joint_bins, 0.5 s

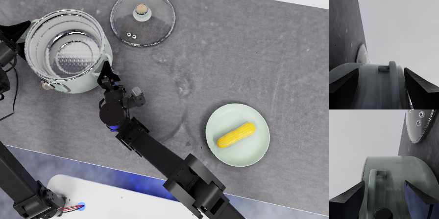R joints 60 152 107 43 35 90, 423 233 101, 91 42 -3, -2 -4 -100, 51. L joints 39 137 77 58 69 -90, 500 503 103, 87 -50 -1, 2 1 100, 58. Camera 141 3 806, 26 5 -96, 20 -98 0

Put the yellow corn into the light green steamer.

128 129 129 127 128 128 151 128 129 128 132 128 126 174
